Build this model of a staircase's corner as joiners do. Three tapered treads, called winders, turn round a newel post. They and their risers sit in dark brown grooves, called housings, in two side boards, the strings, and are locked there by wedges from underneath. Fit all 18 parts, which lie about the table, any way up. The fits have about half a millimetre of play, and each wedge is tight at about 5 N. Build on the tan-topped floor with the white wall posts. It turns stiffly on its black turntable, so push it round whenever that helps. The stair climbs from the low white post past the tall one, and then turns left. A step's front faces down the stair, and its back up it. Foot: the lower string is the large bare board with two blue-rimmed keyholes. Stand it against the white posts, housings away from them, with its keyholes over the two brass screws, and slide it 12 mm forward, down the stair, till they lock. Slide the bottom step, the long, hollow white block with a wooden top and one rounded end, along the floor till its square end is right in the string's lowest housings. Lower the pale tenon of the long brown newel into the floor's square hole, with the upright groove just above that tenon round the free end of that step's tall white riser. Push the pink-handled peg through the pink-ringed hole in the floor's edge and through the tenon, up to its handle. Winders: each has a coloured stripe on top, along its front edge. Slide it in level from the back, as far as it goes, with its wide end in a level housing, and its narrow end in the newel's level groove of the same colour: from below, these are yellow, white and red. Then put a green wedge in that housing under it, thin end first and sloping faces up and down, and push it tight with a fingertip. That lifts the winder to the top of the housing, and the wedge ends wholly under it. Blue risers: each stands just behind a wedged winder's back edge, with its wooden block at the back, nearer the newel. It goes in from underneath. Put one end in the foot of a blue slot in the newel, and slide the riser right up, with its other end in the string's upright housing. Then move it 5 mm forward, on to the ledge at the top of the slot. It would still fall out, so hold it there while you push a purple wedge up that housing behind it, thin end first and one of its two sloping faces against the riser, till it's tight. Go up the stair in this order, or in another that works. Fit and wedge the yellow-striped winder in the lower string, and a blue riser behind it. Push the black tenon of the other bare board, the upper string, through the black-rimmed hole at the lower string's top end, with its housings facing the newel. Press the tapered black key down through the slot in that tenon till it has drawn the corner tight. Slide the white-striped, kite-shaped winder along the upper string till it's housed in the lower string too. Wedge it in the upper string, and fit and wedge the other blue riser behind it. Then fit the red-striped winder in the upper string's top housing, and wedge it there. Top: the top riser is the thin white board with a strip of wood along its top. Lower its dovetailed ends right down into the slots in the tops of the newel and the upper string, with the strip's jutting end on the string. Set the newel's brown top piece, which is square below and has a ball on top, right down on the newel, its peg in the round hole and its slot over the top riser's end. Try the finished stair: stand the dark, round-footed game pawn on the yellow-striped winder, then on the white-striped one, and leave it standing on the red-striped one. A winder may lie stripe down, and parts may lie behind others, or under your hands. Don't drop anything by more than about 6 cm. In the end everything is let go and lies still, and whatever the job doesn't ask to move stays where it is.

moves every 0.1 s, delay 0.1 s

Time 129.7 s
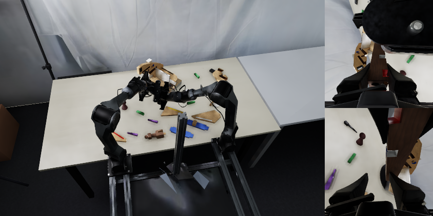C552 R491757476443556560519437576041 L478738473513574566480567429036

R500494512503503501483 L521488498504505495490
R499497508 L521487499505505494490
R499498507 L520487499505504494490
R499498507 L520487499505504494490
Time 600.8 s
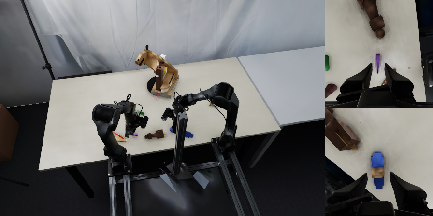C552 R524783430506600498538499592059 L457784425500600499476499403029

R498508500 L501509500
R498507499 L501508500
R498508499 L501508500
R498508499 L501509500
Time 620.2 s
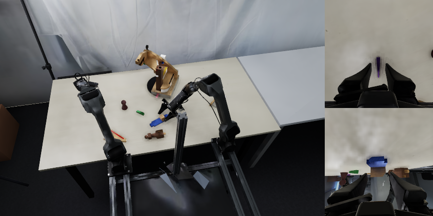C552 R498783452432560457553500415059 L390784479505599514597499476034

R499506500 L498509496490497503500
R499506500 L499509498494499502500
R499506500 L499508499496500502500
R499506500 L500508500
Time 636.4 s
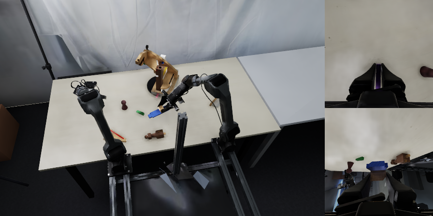C552 R496765455431565467548506413036 L397782488516587546599485493011

R490508518519511495490 L521492513499482482490
R493512519520512495490 L521493513498482482490
R496510520521512495490 L521494513497483481490
R497507521521511496490 L522494513497483481490
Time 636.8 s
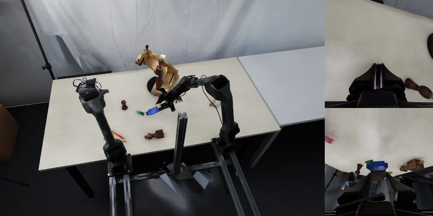C552 R493769461434574490539522410036 L402780493521584549594468514011

R499503521521511496490 L522494512497483481490
R502501521522511496490 L522494512497483481490
R505498521522511495490 L522494512497484481490
R507496521522511495490 L522493512496484481490
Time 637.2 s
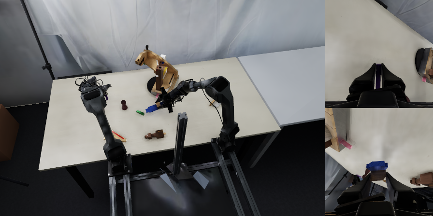C552 R493772467438577514531541414036 L408778497527581552581452532011

R510492521522512495490 L523493512496484481490
R512489521522511495490 L523492512495485480490
R505486527522511496490 L523492512495485480490
R497483532523510497490 L523492511495485480490
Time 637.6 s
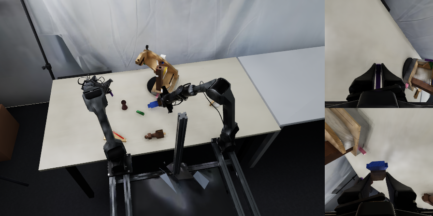C552 R495770474446574539523558422036 L414776502532577555563439548011

R486482536522509498490 L522492510495486481490
R479483538521509499490 L521492509495488482490
R481486531517508500490 L517494507496491485490
R480485530517508500490 L517494507495491485490
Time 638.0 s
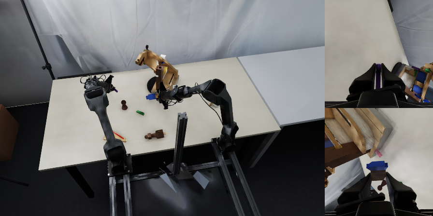C552 R489767484452564559518574435036 L420774505537573557542432560011

R477482531519508500490 L519493507495490484490
R482484524516506500490 L516493505496492487490
R482482523517508501490 L518493506495492485490
R480481524519509501490 L520492507494491483490
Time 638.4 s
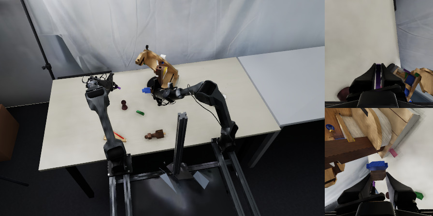C552 R482764492457554573514583447036 L424772508540570559526430566011

R477478524522511501490 L522491508493489480490
R477477521522512502490 L524490509493488479490
R481477515522513502490 L524489509492488479490
R483478511522514502490 L524489508492489479490
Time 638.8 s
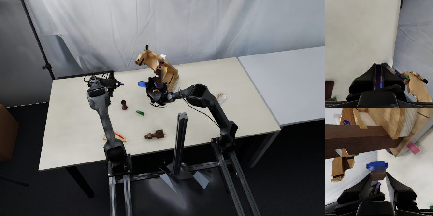C552 R473760499466535587507594465036 L430770511545566560501432573011

R487479505522514502490 L524489508492490479490
R490479501522515502490 L524489507491490479490
R494480504520514502490 L524489507491490479490
R497481509518513502490 L525488507491490479490
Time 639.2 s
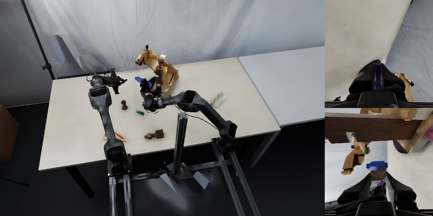C552 R468756500479514597502599486036 L436767515550561561476441577011

R503481523513510502490 L524488506491491479490
R508482534510508501490 L522489505491492480490
R510484534507506500490 L518491503493495484490
R515484530506504500490 L519490504493495484490
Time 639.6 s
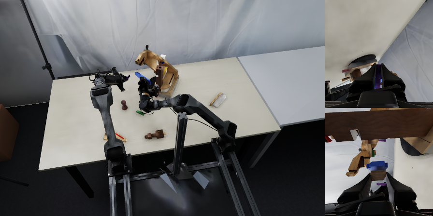C552 R469754508488504599499600496036 L442764517554556563456455578011

R515485525505502499490 L521489504492494482490
R510487516504500499490 L523487505490493480490
R504489508503499500490 L524487505489493478490
R500491503 L525487504489493478490
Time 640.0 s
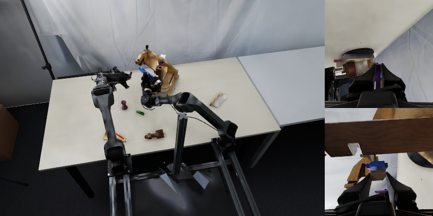C552 R473753514491502600500600498036 L447762520558551563442472576011

R499490501 L524486504489494478490
R499489501 L523489505490495481490
R499490500 L521492505492497485490
R499490500 L519495504494498488490
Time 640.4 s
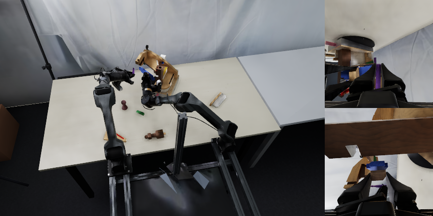C552 R473753514490502600499600498036 L453759522562546564432492573011

R499490501 L514496502496500492490
R499489501 L511498502498501495490
R499489501 L510499503499501497490
R499489500 L510499503499501497490
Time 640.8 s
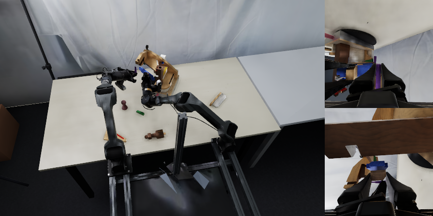C552 R473753514490502600499600498036 L456759524564544563430497572011

R499490501 L511500503499501497490
R499489501 L510501504
R500489501 L507500504
R499489500 L505499502
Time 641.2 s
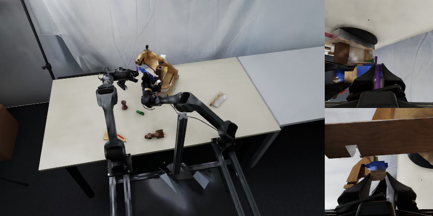C552 R473753514490502600499600498036 L459760525565544562431499572011

R499489501 L503498501
R499489501 L502498500
R499489501 L502498500
R499489501 L502498500
R499489501 L502497500
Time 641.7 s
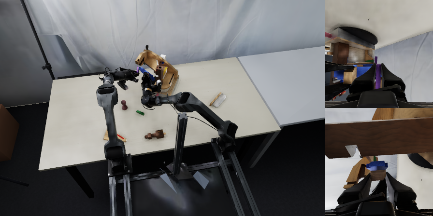C552 R473753514490502599499600498036 L459760525565544563431499572011

R500490501 L502498500
R501493501 L502498500
R501496501 L501498500
L501498500
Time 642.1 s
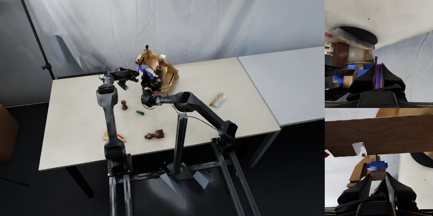C552 R473751515489500599499600500036 L459760525565543563431499572011

L501498500
L502498500
L501499500
L501499499
L502499499
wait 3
R502500503500502500490
R503499506500504500490
R505499508500504500490
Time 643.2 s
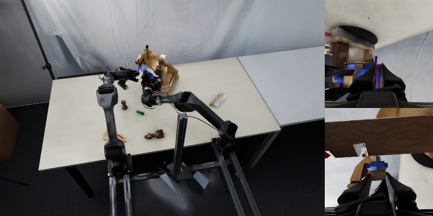C552 R473750515489500599499600500036 L459760525565543563431500572011

R507502509499505500490
R509504509499505500490
R508503508500505500490
R509502508500503500490
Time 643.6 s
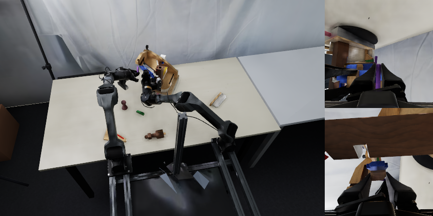C552 R474750517492500600499600500036 L459760525565543563431500572011

R510502507
R508502505
R505500503
R502498501
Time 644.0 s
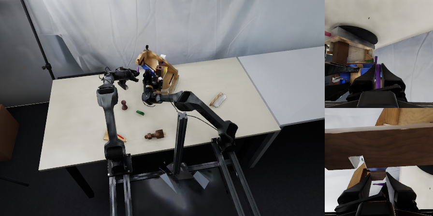C552 R476751519494501600500600499036 L459760525565543563431500572011

hold
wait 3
R501499500
R501498499
R503497500
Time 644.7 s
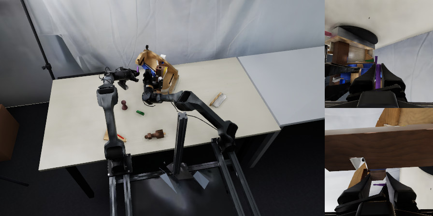C552 R476750519494501600499600499036 L460760525565543562431500572011

R504497500
R504498501501499500490
R504498501
R504499502
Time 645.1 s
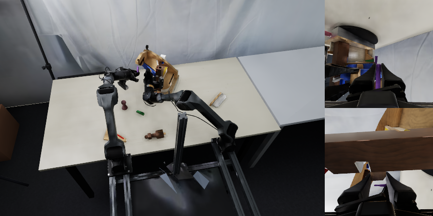C552 R478749519494500600499600500036 L460760525565543562431500572011

R503500502
R502500502
R503500502
R503501501
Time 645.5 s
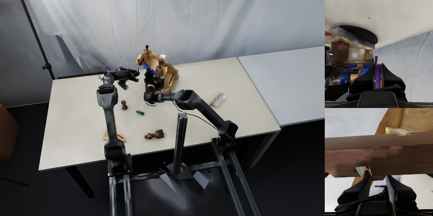C552 R478749520493500600499600500036 L460760525565543562431500572011

R504501500
R504501500
R504501500500500500490
R502501500
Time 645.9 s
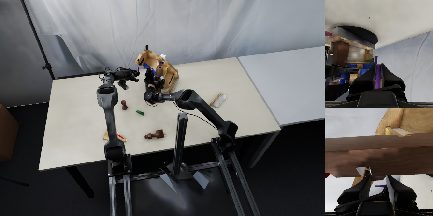C552 R478749519492500600499600500036 L460760525565543562431500572011

R501501500499499500490
hold
hold
hold
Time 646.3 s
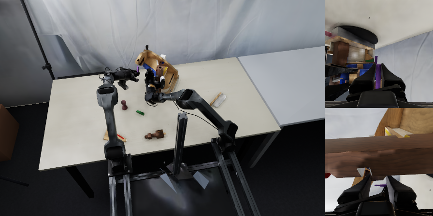C552 R479749519491500600499600500036 L460760525565543562431500572011

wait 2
R500498500
R499495500
R499495500
R500493500501500501490
R500490500
R500491500
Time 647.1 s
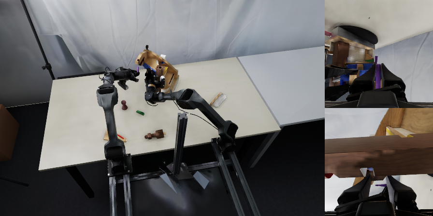C552 R478748519491500600499600500036 L460760525565543562431500572011

R500490500
R500490500
R501489500
R501491500
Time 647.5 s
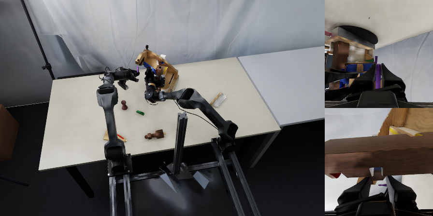C552 R478745519490499600498600501036 L460760525565543562431500572011

R501492500501501500490
R501493500
R501491500
R501489500
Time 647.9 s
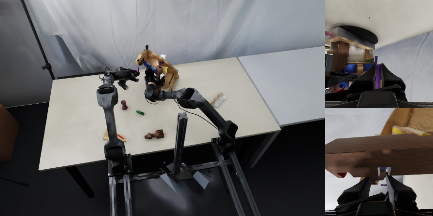C552 R478744519490499600498600501036 L460760525565543562431500572011

R501487500
R501487500501501501490
R501487500
R501486500
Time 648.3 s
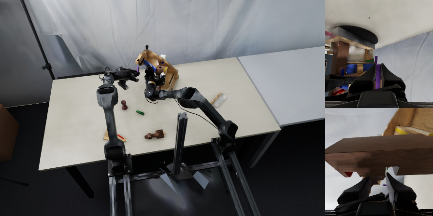C552 R479741519491498600499600501036 L460760525565543562431500572011

R501485501502501501490
R501484501502502502490
R502481501503502502490
R502481501503502502490
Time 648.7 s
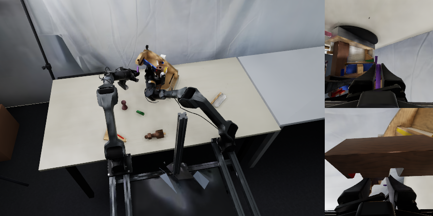C552 R479741519491499600499600501036 L460760525565543562431500572011

R503481501503502502490
R505480502503502502490
R507481504503502502490
R508483505503503502490
R510484506503503501490
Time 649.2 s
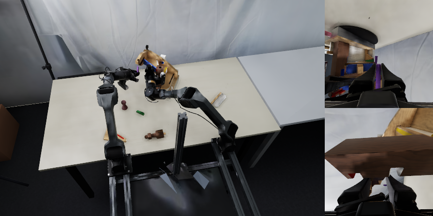C552 R479741519490500600499600500036 L460760525565543562431500572011

R512485507503503501490
R514486508503503501490
R515487509503503502490
R516488510503504502490
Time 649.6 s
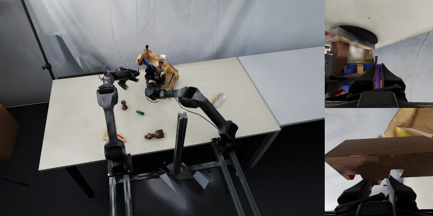C552 R479741519489501599499600499036 L460760525565543562431500572011

R518489512503504502490
R518489512503505502490
R519490512502505502490
R518490512502505502490
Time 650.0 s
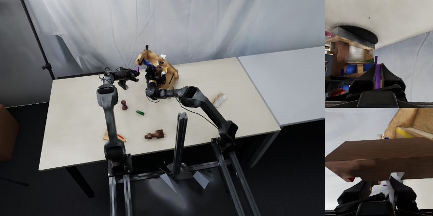C552 R479741519488501599499600499036 L460760525565543562431500572011

R518490511503505502490
R515491510503505501490
R513492509502504501490
R511494507502504501490
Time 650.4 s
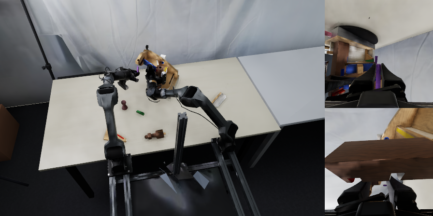C552 R479741519488501599499600499036 L460760525565543562431500572011

R509494507502503501490
R507495505501503501490
R505497504501502501490
R503497502
R501499501500501500490
R499500500500500500490
R498500500
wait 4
L504502504
L508504507
L512507512
L513509515
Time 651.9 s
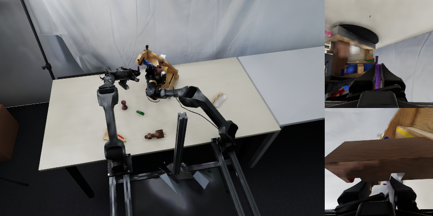C552 R479741520488501599499600499036 L462760526566543562432500573011

L508508514
L506508513
L504507513500499502490
L504507512
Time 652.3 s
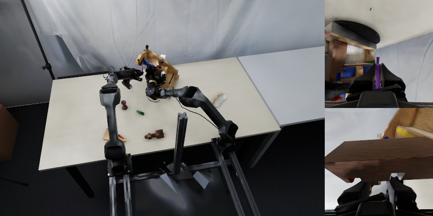C552 R479741520488501599499600499036 L466762529567542561432501573011

L503507510
L503506509501499503490
L503504509501499503490
L501503508501499503490
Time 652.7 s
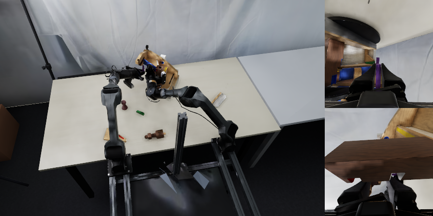C552 R479741520488501599499600499036 L469762531567542561432501574011

L498501506500499503490
L496500505500498503490
L496501504
L496502504
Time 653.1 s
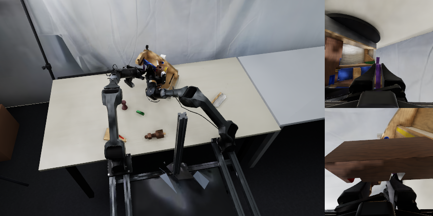C552 R479741520488501599499600499036 L469762532567543561432501574011

L496501504
L496501504
L496501504
L496501504
L496501504
L497501503
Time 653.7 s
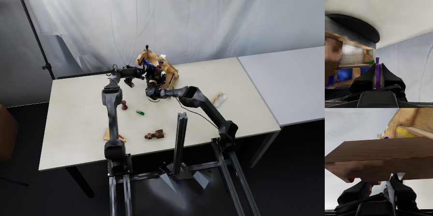C552 R479741520488501599499600499036 L469762532566544561432501573011

L498501502
hold
hold
hold
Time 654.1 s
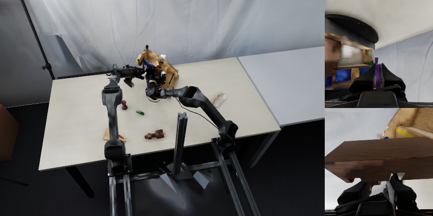C552 R479741520488501599499600499036 L468762533565544562431500573011

L500498501
L500496500
L500493500
L500492500
L499489501501500499490
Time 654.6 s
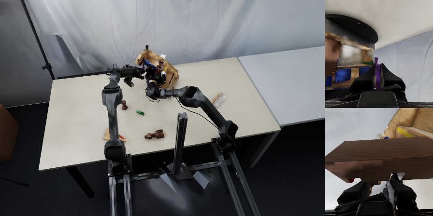C552 R479741520488501599499600499036 L468761533565545562431500572011

L499487501
L498486501
L497486501
L497485500501500500490
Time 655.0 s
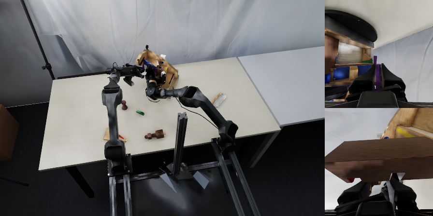C552 R479741520488501599499600499036 L468759534564544563431499572011

L497485499
L498486499
L498484500502500498490
L498480501503499498490
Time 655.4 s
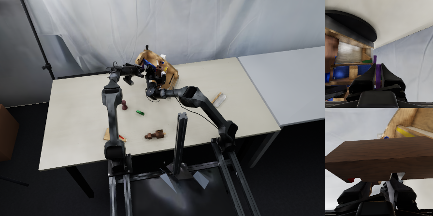C552 R479741520488501599499600499036 L467759534564545562431499572011

L497479501503499498490
L497477501504499498490
L497474502504499498490
L496472502504499498490
L496469503505499497490
L496467503506499497490
L496464503507499497490
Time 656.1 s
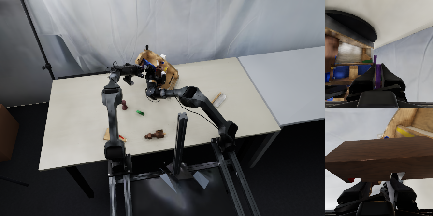C552 R479741520488501599499600499036 L467759534564546562431499572011

L496462504507499497490
L496460504507498497490
L495457504508498496490
L495455505508498496490
L495452505509498496490
L495449505509498496490
L495447505510498496490
L495446505510498496490
L495446505510498496490
L495446505510498496490
L495449505510498496490
L496452504509498496490
L496454504509498496490
L497457504508499497490
L497460503507499497490
L498462503507499497490
L498465502506499497490
L499467502506500497490
L499470502505500497490
L500472501505500497490
L500474501505500498490
L501477500504501498490
L501480500503501498490
L501482499503501498490
L502484499503501498490
L502487498502502498490
L502489498
L502488498
L502488498
L502488498
L502488498
L502488498
L503489498
L502489498
L502490499
